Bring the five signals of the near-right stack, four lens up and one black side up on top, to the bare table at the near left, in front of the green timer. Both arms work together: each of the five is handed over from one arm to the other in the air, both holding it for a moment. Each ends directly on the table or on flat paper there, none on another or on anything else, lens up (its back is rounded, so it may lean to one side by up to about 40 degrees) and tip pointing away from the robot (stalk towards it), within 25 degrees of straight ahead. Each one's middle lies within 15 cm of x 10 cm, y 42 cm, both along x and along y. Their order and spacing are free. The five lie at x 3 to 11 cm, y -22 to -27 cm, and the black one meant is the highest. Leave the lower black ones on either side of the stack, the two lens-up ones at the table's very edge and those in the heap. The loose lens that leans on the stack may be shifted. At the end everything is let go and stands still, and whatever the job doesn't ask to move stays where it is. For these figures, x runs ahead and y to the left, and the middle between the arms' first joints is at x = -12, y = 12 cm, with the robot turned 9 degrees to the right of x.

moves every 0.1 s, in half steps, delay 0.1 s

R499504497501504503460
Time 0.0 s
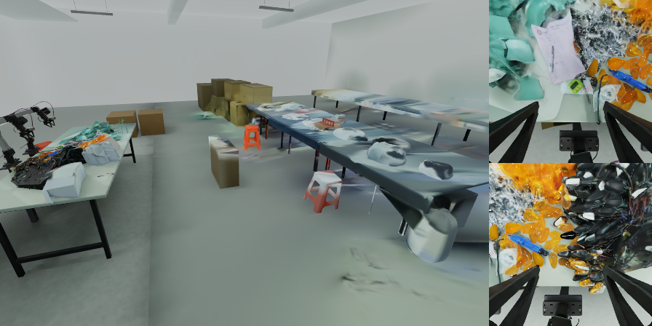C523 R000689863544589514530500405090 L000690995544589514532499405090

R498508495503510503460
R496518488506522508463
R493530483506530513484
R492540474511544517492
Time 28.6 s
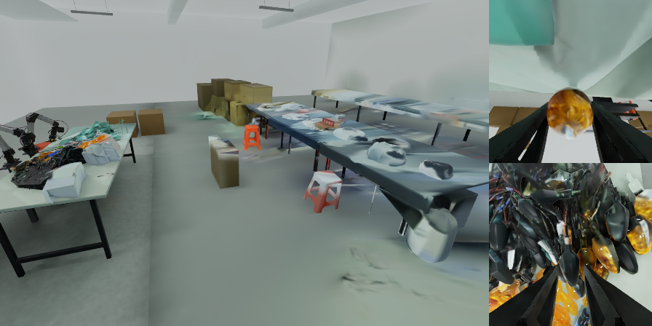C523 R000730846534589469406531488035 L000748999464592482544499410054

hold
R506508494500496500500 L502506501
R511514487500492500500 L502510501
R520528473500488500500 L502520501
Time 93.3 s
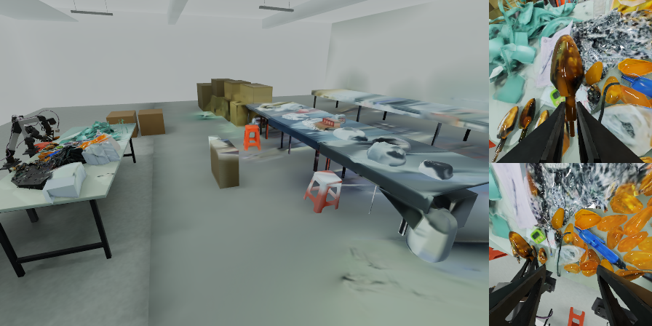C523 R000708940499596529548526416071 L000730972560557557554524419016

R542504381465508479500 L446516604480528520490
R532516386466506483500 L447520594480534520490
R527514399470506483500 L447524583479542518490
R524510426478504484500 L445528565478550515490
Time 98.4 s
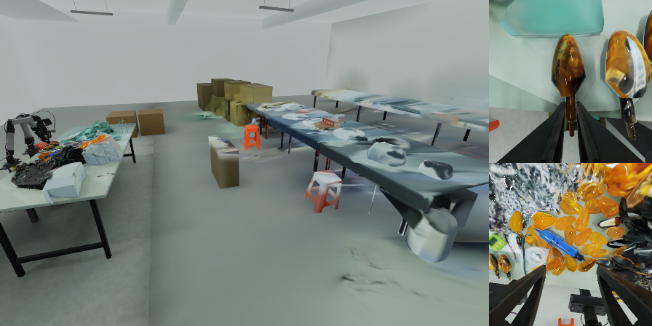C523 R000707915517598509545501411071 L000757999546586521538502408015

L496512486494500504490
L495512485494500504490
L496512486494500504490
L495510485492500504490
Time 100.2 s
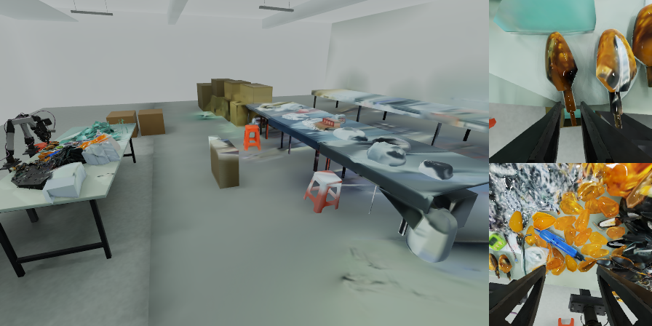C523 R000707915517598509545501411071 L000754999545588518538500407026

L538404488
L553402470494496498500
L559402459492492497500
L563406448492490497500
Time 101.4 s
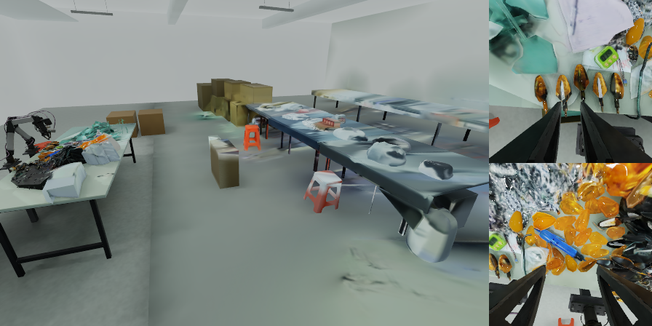C523 R000707915517598509545501411071 L000722999545588517538498407026

L502484511505496498500
L504484512507496498500
L504484512507496498500
L504484512507498498500
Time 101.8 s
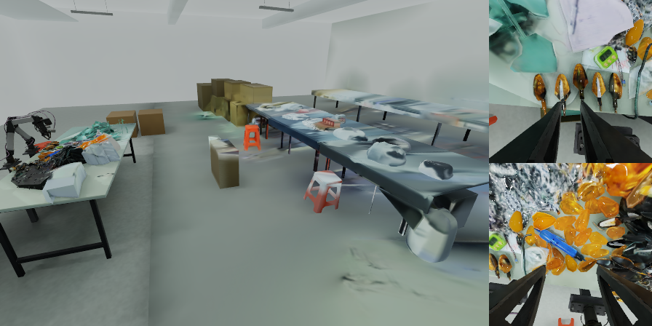C523 R000707915517598509545501411071 L000722999544588516539497408026

L502488511505498498500
L501494509
L501500504
L501500504
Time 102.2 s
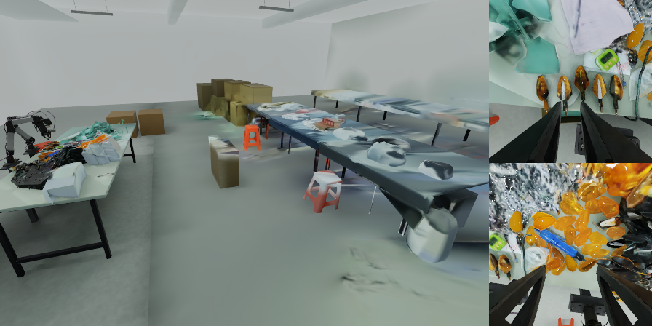C523 R000707915517598509545501411071 L000720999545588519540499408026

hold
hold
hold
hold
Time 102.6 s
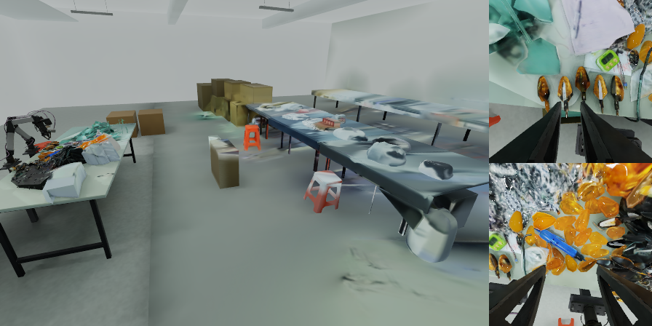C523 R000707915517598509545501411071 L000720999545587519540500408026

R496508494500504500481
R494514487499508502481
R487532472501520504490
R482540462501530504500
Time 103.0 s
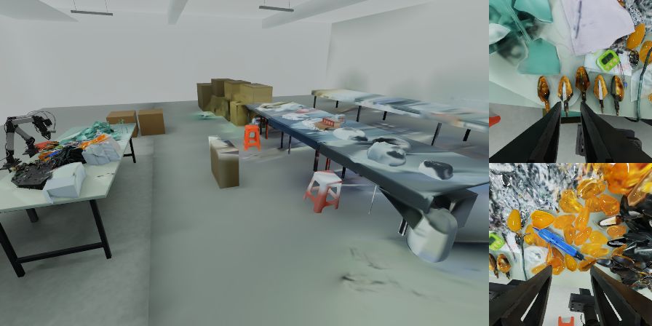C523 R000709915515599507544500410053 L000720999545587519540500408026

R477550445502544505500
R475552440506554502500
R474562431508562503500
R474568429508566503500
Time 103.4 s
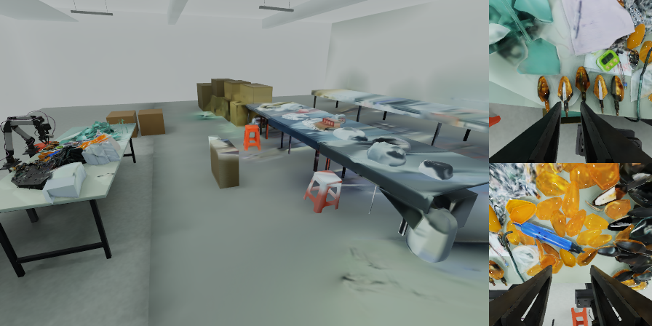C523 R000720905509600501526499403053 L000720999545587519540500408026

R479570435508568503500
R479572439508570503500
R481568451508568503500
R484566456506566502500
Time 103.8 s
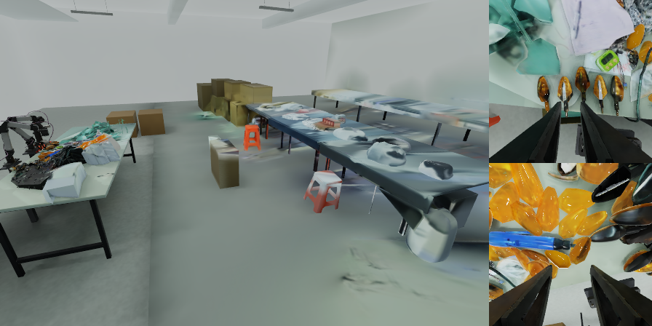C523 R000733892502600498493498400053 L000720999545587519540500408026

R490552469506558500500
R494544476504552499500
R496528486505540498500
R497520490505532498500
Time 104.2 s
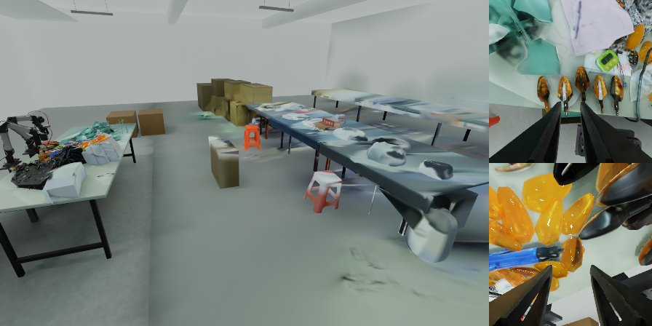C523 R000743887498600498466498406053 L000720999545587519540499408026

R498512495503520499500
R495506496503514499500
R495504496501508498500
R493504495
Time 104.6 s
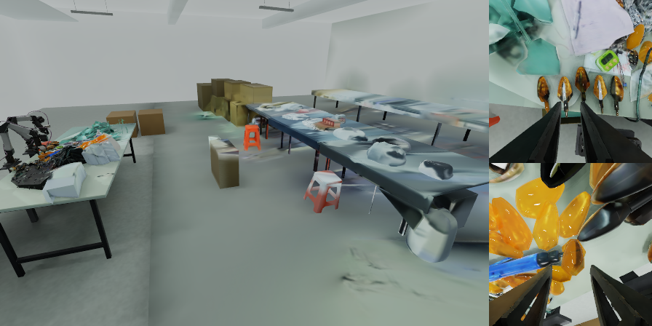C523 R000744886499600500458500409053 L000720999545587519540499408026

R491504495
R491504495
R491502495
R497496497
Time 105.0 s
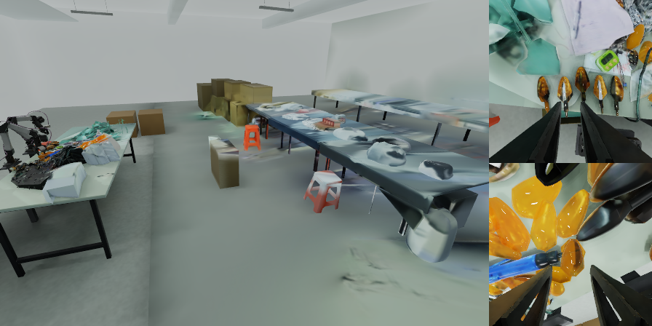C523 R000745886498600500456499410053 L000720999545587519540499408026

R501496498
hold
hold
hold
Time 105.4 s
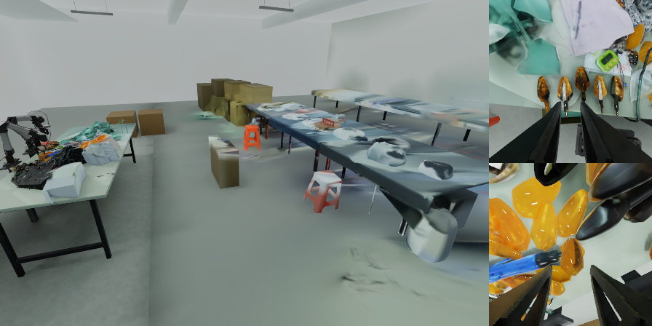C523 R000745886499600501456500410053 L000720999545587519540499408026

hold
R501508498
R501518496
R504534495
R506544494
R508546496
R507548498
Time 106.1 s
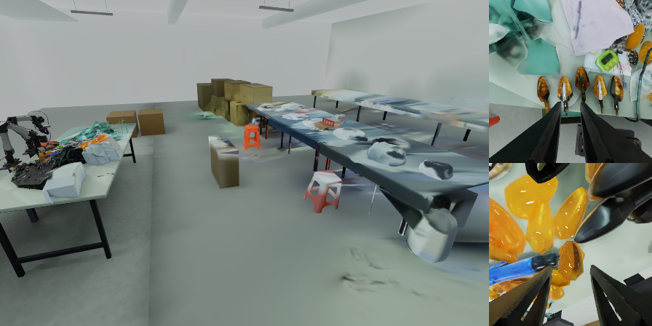C523 R000748885500600501455501411053 L000720999545587519540499408026

R506540500
R506532500
R506522500
R504516499
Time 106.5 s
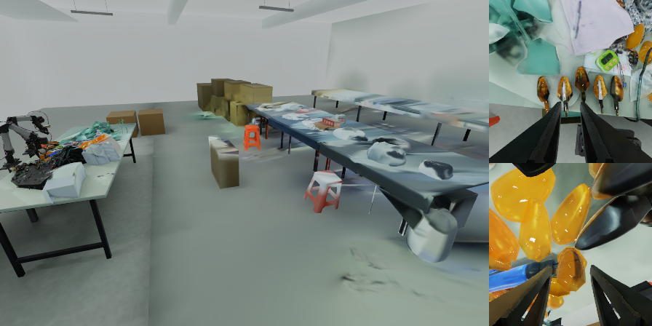C523 R000753885500600501455501411053 L000720999545587519540499408026

R501514496499498504482
R499514496496498505482
R498514495496498505490
R497514497496498505500
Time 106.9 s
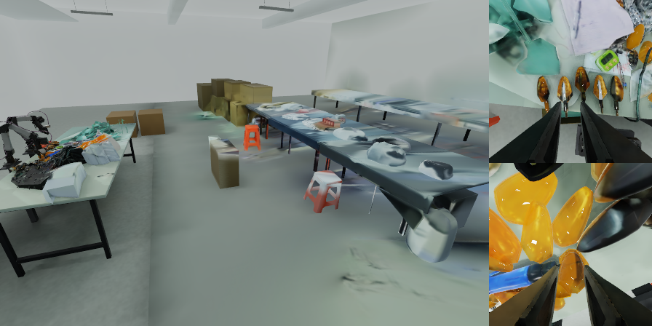C523 R000753885501600501455502411036 L000720999545587519540499408026

R499510497
R499508497
R499502497
R499496497
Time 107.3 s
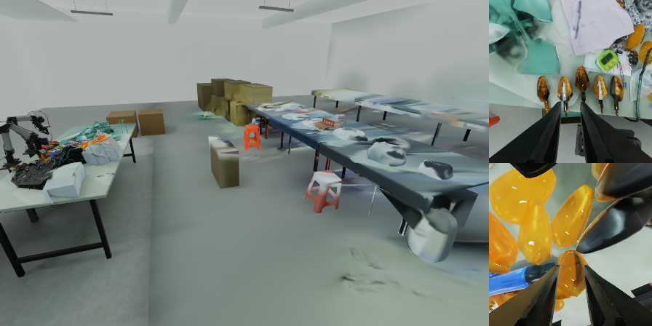C523 R000754885500600501455501411035 L000720999545587519540499408026

R498486493
R496478488499502502500
R490472469499508502500
R486466455500514500500
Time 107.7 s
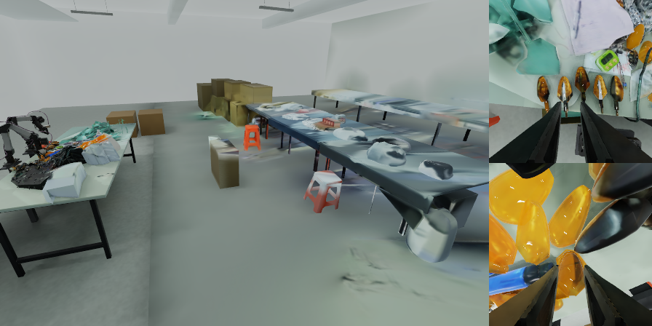C523 R000754884499600500455500411035 L000720999545587519540499408026

R480468436501520498500
R472476424500524500500
R472486441499518502500
R476494449499516502500
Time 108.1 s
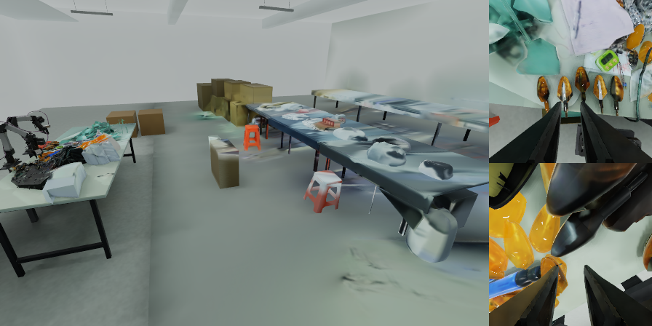C523 R000751874499600500444500417035 L000720999545587519540499408026

R480498455501516498500
R480498455501516498500
R489494466501512496500
R497496478502510494500
